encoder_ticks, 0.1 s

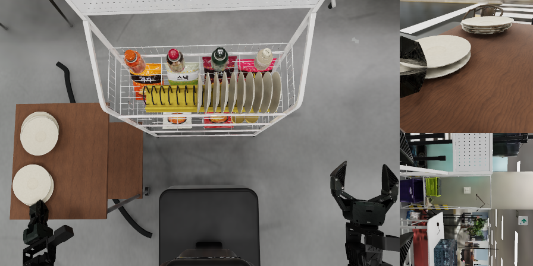R joints 85 -25 -43 -152 -48 -15 -10, 319 -410 365, 100 -10 -1, -10 -100 0, 94. L joints 72 31 35 -99 -31 -4 4, 153 654 21, 72 38 -58, -51 -29 -81, 3. Camera 313 -10 1097, 10 3 -99, -1 -100 -4
3014,1759,1558,323,1507,1877,1929,94,2862,2395,2450,926,1698,2004,2090,3

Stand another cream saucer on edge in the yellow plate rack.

3014,1759,1558,323,1507,1877,1929,94,2887,2384,2477,888,1706,2008,2071,0
